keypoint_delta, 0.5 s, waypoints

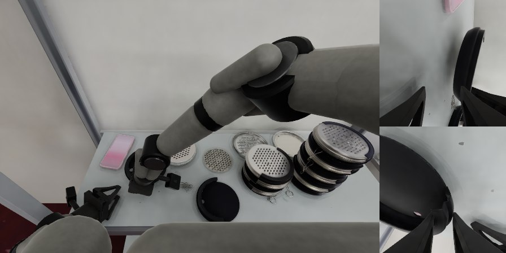R -149 563 306, -33 90 29, -12 27 -96, 21. L -223 584 274, 44 42 79, 20 -91 37, 39. Base. Camera 618, 2 71 71, 100 -2 0

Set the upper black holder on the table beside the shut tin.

R519504521470504450488493490 L500500500501496502499504498 B500500500
